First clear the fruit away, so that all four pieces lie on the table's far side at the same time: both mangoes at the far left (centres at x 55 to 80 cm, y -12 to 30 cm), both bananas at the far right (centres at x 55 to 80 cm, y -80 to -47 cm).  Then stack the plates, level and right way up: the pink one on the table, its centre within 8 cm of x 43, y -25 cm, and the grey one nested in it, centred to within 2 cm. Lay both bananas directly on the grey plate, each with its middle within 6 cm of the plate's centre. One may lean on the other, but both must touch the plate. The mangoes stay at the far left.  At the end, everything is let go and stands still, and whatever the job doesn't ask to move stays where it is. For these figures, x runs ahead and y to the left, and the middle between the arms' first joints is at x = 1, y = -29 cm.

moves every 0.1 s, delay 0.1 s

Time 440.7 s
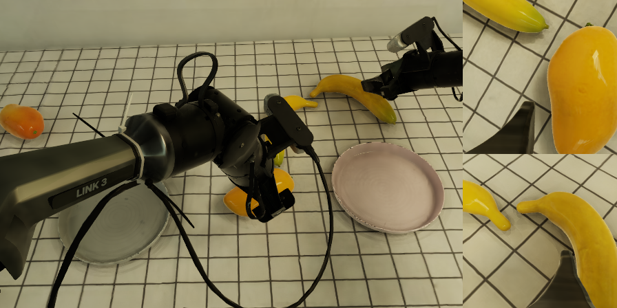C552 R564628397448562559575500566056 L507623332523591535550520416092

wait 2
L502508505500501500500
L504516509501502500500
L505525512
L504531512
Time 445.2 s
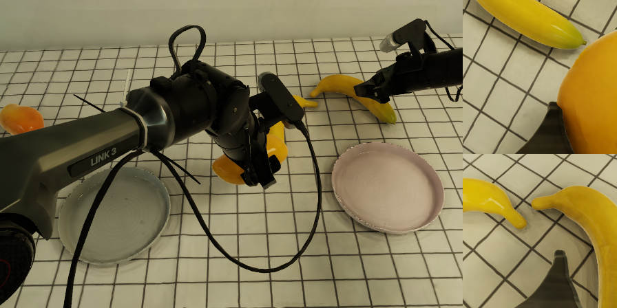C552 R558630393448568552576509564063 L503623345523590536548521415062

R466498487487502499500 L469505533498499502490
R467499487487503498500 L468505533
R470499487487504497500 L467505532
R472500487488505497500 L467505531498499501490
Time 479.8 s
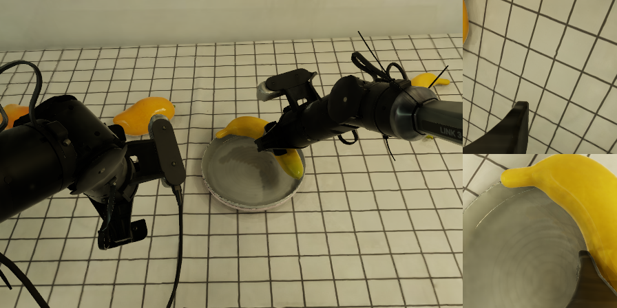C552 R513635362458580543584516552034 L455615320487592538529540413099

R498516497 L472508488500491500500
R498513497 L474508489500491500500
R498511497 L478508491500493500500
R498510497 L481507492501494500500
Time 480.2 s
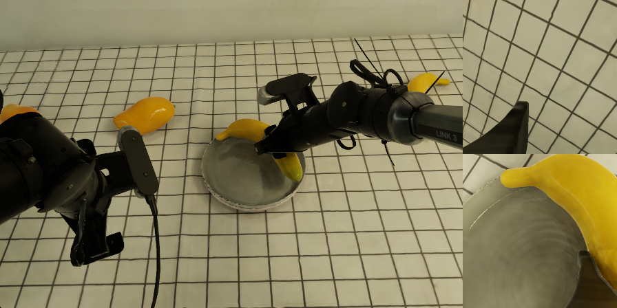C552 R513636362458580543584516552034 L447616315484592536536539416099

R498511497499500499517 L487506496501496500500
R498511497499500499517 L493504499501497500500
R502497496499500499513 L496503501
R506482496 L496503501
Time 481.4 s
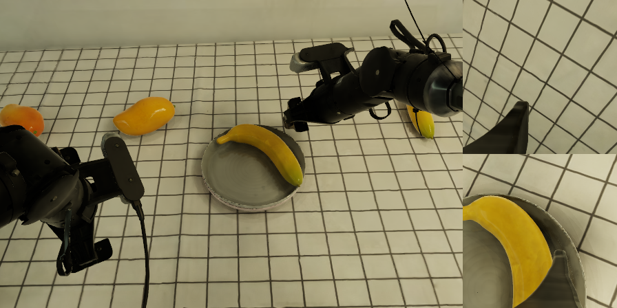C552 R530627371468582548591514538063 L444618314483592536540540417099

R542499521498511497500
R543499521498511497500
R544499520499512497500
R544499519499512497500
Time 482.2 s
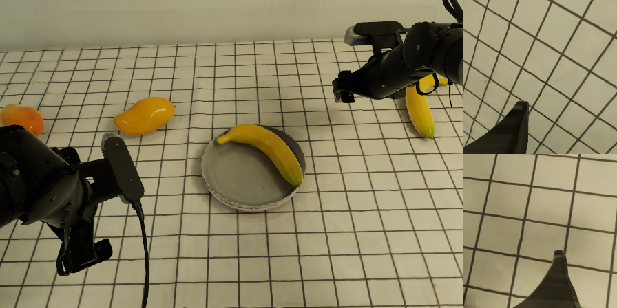C552 R555627384485584552599509514064 L444618314483592536540540417099

R548500512499512496500
R548500511499512496500
R548501510499513497500
R546502509499512497500
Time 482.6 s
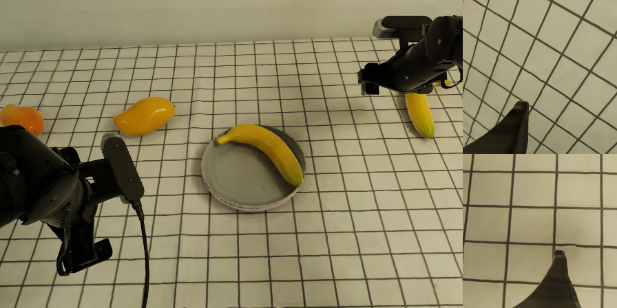C552 R568628388493585553600506504064 L444618314483592536540540417099

R534501506499509498500
R530501504500508497500
R527501503500507498500
R526500503500507498500
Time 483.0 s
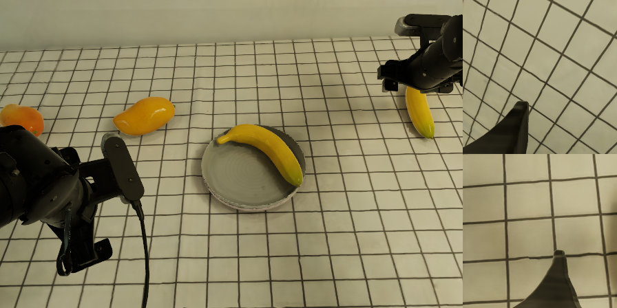C552 R578629389500585552600504493064 L444618314483592536540540417099

R525500504500506498500
R518498503500504498500
R516499502500504498500
R515500501500504498500
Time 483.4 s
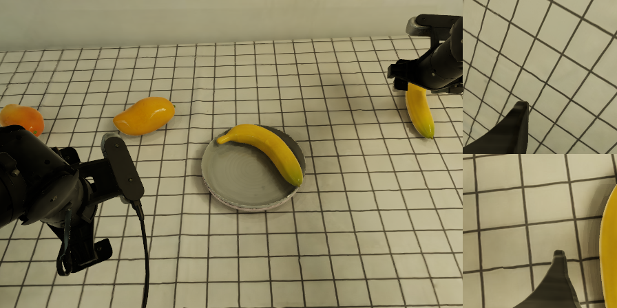C552 R583630390503585552599503489064 L444618314483592536540540417099

R516500501500504499500
R517500501500504499500
R517500502500504499500
R516499502501504498500
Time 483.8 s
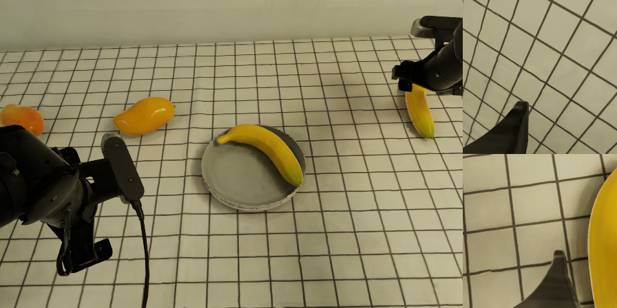C552 R586631390505585552599502487064 L444618314483592536540540417099

R513498502501503498500
R510497502
R508497502
R507497502
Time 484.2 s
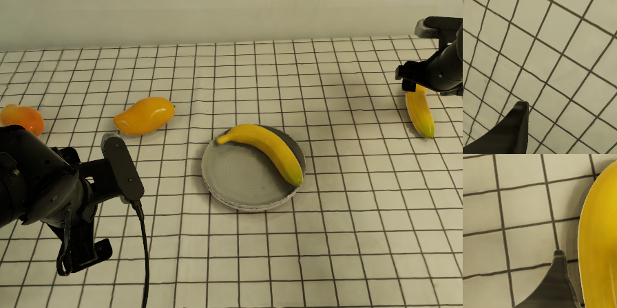C552 R587631390507585552599501485064 L444618314483592536540540417099

R507497502
R507497502
R506497502
R504498501
R502498501
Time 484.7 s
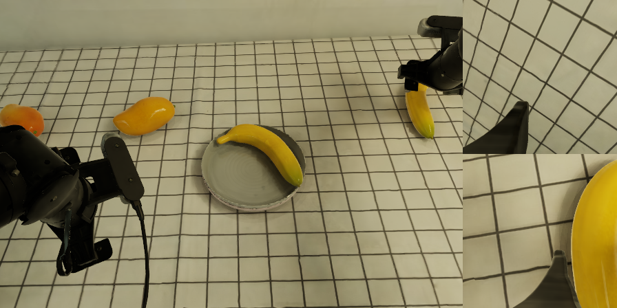C552 R589631391508585552599501484064 L444618314483592536540540417099

hold
hold
hold
hold
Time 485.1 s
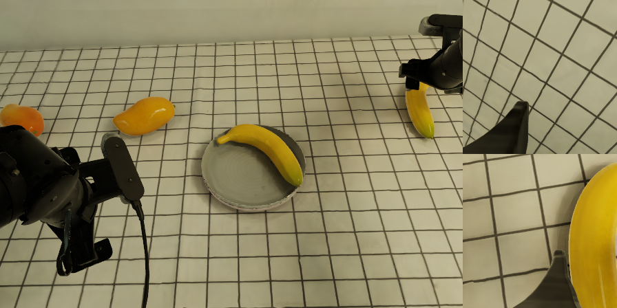C552 R589631391508585552599501484064 L444618314483592536540540417099

hold
R498510502
R496519505500499500500
R496525508
R496528509
R496523508
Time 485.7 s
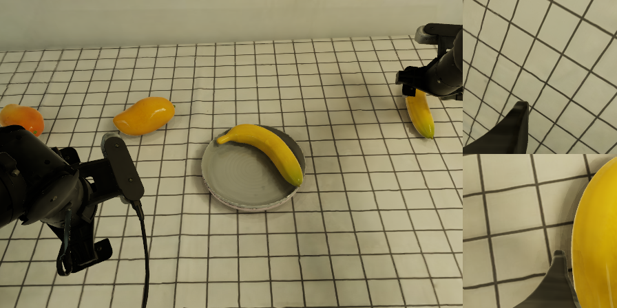C552 R590638393508585552599500483064 L444618314483592536540540417099

R496519507
R495510505
R495504504
R495500503
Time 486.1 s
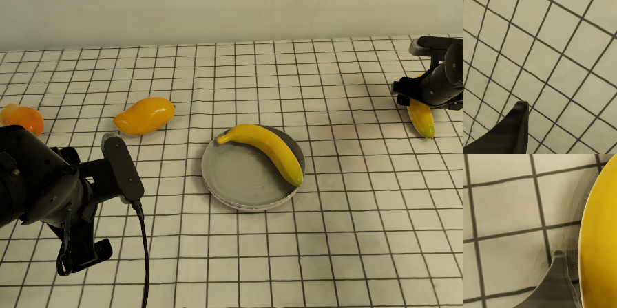C552 R590643394508585551599500483064 L444618314483592536540540417099

R495498502
R495499502
R494499501
R495499501501499500460
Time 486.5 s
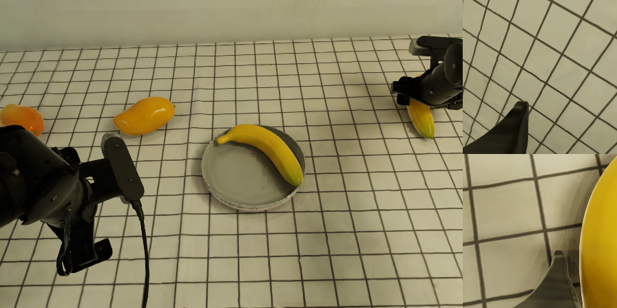C552 R590643394508585552599500484064 L444618314483592536540540417099

R496499501501499500460
R499499500500500500460
R500500499499500500465
R500493498499500500466
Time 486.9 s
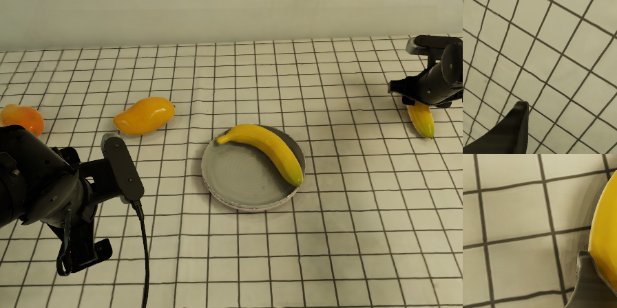C552 R589643395508584553599501484034 L444618314483592536540540417099

R500486498499500500467
R500475497
R500464497
R500457496
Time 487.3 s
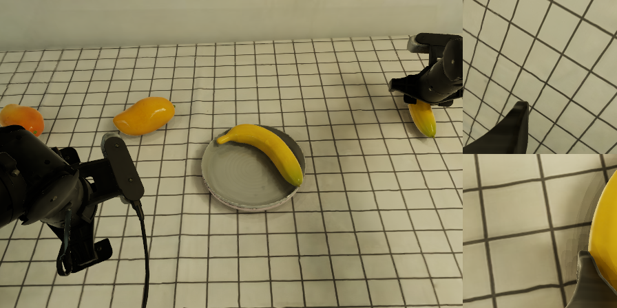C552 R589639394508585551599500484034 L444618314483592536540540417099

R499456495
R500469496
R500483498
R501492499
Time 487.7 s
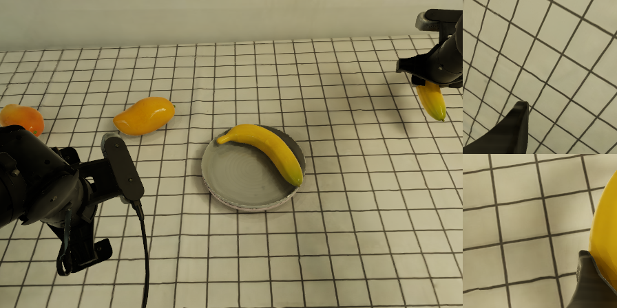C552 R588629393508585552599500484034 L444618314483592536540540417099

R501496498
R501495499
R501495499
R501496499
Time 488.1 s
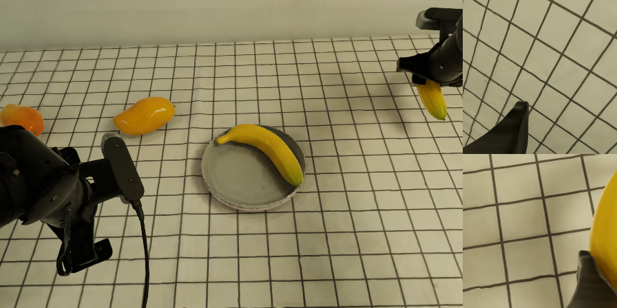C552 R588629393508585552599500485034 L444618314483592536540540417099

R502496500
R502496500
R502498500
hold
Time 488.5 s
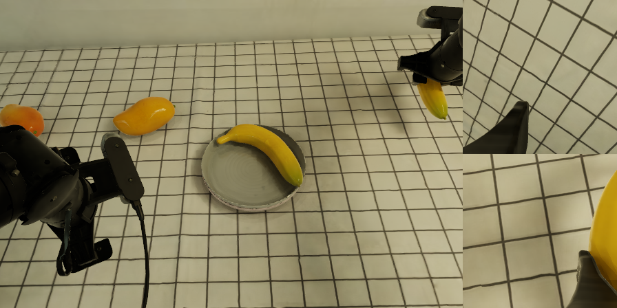C552 R588628393508585552599500484034 L444618314483592536540540417099

hold
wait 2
R491498500500497500490
R483496499500494500490
R471494498500490499490
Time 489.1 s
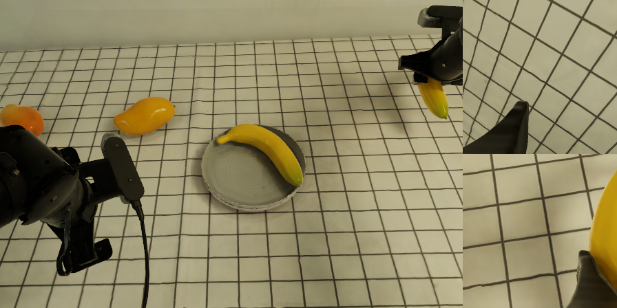C552 R588627393507585552599500486034 L444618314483592536540540417099

R461494497500487499490
R455498494500485498490
R452501492499485498490
R452503491499484498490
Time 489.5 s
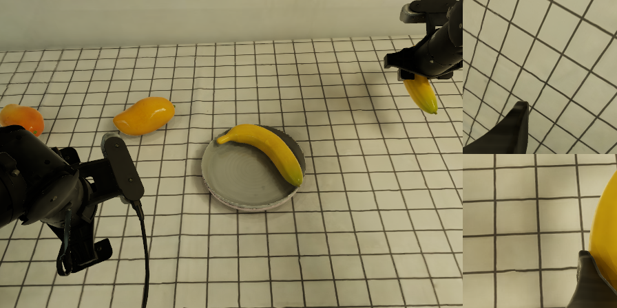C552 R576624392501585553600499501034 L444618314483592536540540417099

R453502491500484498490
R455502490500484498490
R455502490501485498490
R454502489501485498490
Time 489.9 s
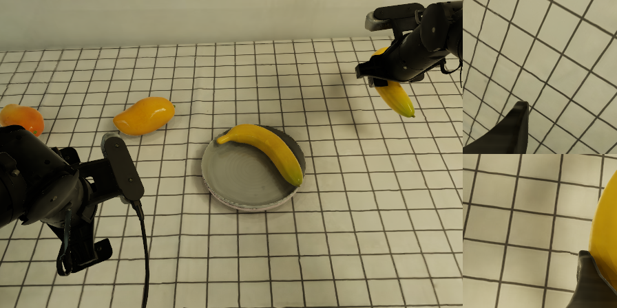C552 R563624389494585553599497516034 L444618314483592536540540417099

R454503487501484498490
R455503486501484498490
R455503485502484498490
R456503484502485498490
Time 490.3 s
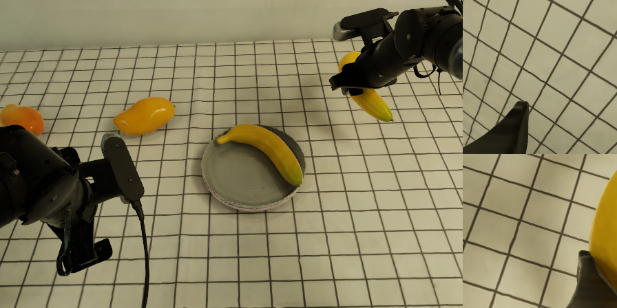C552 R550624385487585552594495533034 L444618314483592536540540417099

R456503483502485498490
R457503481502485498490
R457503480502484498490
R458503479502484499490
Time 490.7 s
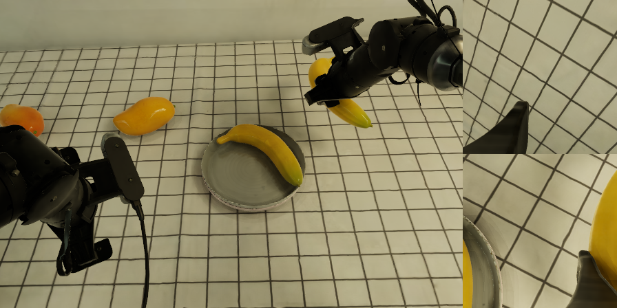C552 R537623379480584550587492548034 L444618314483592536540540417099

R459504478502484499490
R460504477503485498490
R460504476503485498490
R461503475503485498490
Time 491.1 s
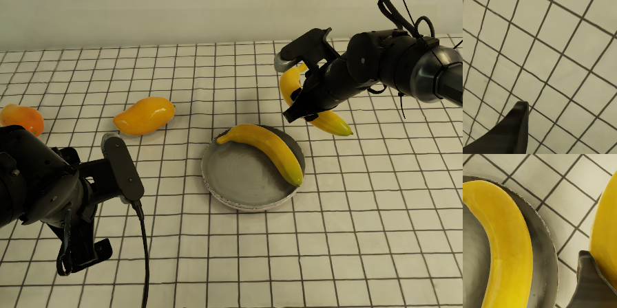C552 R523624371472583548576489564034 L444618314483592536540540417099

R461503473503485498490
R462504472503485499490
R463505471503485499490
R464507471503484499490
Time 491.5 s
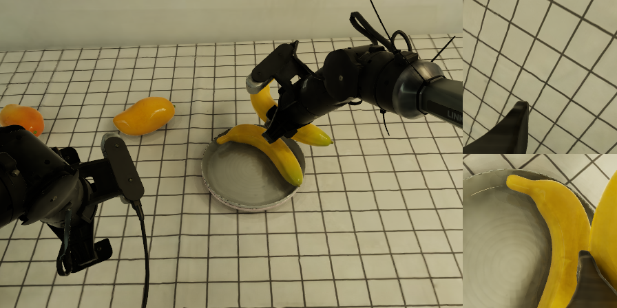C552 R513624364466583545565486574034 L444618314483592536540540417099

R465508470503484498490
R466511470503485498490
R466513469503485499490
R470519472503487499490
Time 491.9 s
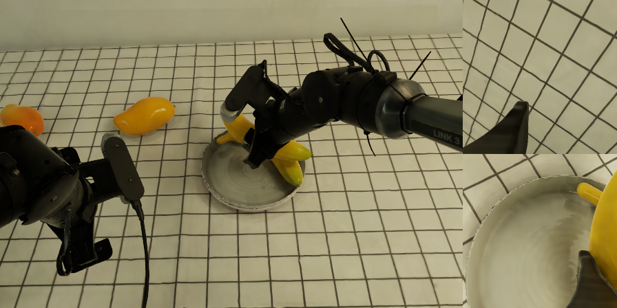C552 R501626353459582541549482585034 L444618314483592536540540417099

R474524475503489499490
R483526484502493499490
R490528491501496499490
R495526495
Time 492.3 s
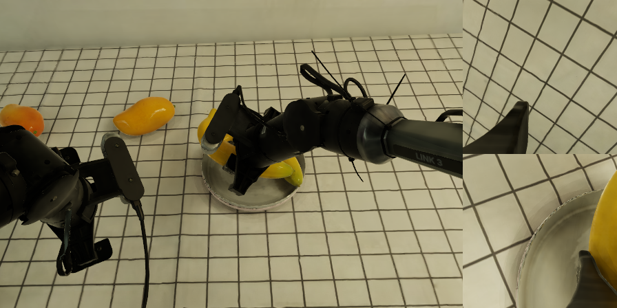C552 R495630348455580539540479589034 L444618314483592536540540417099

R499523497
R499517496
R499513496
R499512496
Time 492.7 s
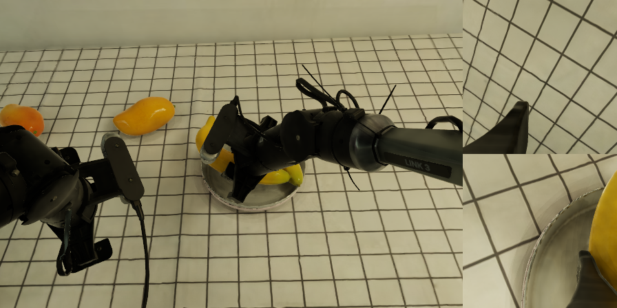C552 R494634347455580539540479589034 L444618314483592536540540417099

R499512496
R500512496499500499517
R500512495498500499517
R501500494498500499513
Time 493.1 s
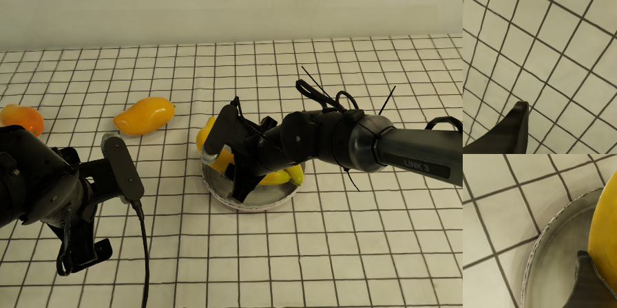C552 R495635347455580539540479589049 L444618314483592536540540417099

R501486493
R504469490
R505455487
R509447484
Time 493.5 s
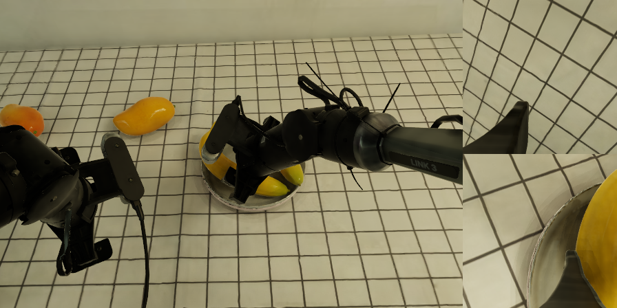C552 R496631346456581538540480589049 L444618314483592536540540417099

R512445481
R516455478500499500540
R519466476500500499540
R517484480499500499535
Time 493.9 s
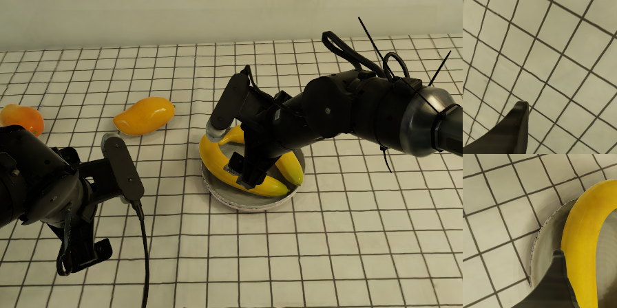C552 R499612339454580539540479589084 L444618314483592536540540417099

R513494485499500499516
R509499489499500499505
R508499491
R507498492
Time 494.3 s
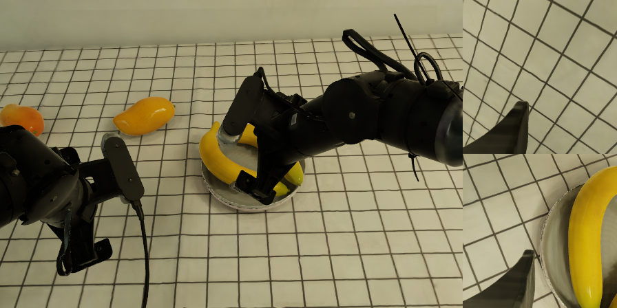C552 R503612335456581538539480590100 L444618314483592536540540417099

R506497495
R503496498
R502495500
R501494500
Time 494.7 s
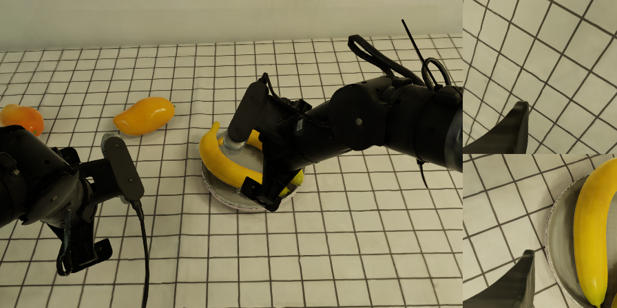C552 R504613334456582537539480590100 L444618314483592536540540417099

R501495500
R501495501
R501496501
R501498500
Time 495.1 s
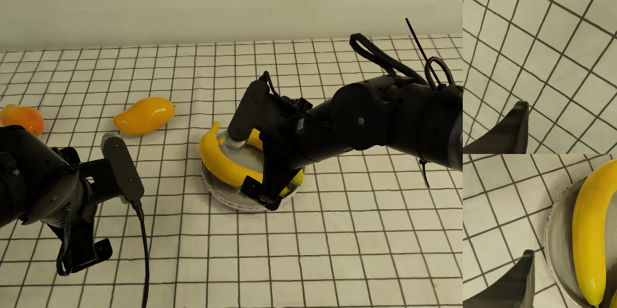C552 R504612334455581538539480590100 L444618314483592536540540417099

hold
hold
hold
hold
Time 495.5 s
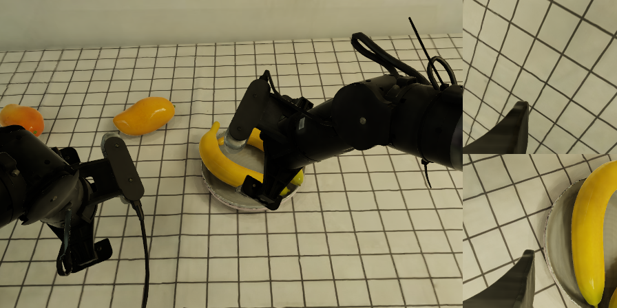C552 R504611334455581538539480590100 L444618314483592536540540417099

hold
hold
hold
hold
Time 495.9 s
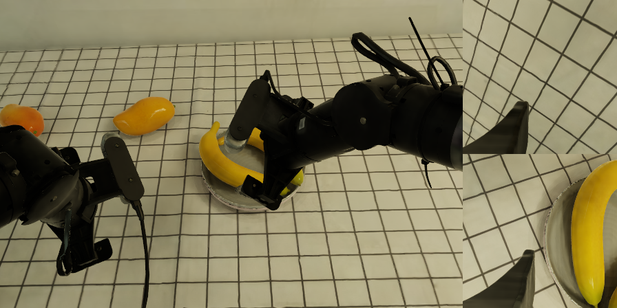C552 R504611334455581538539480590100 L444618314483592536540540417099

hold
hold
hold
hold
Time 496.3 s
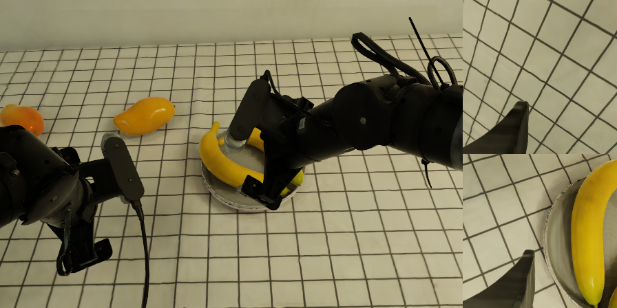C552 R504611334455581538539480590100 L444618314483592536540540417099

hold
hold
hold
hold
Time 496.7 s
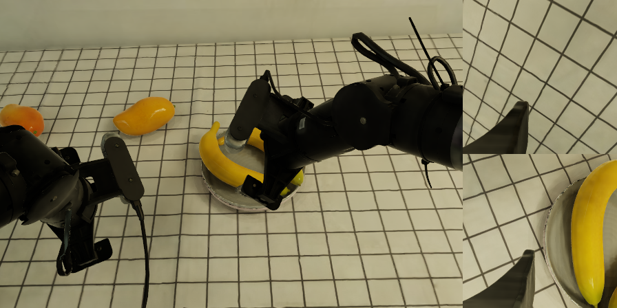C552 R504611334455581538539480590100 L444618314483592536540540417099

done
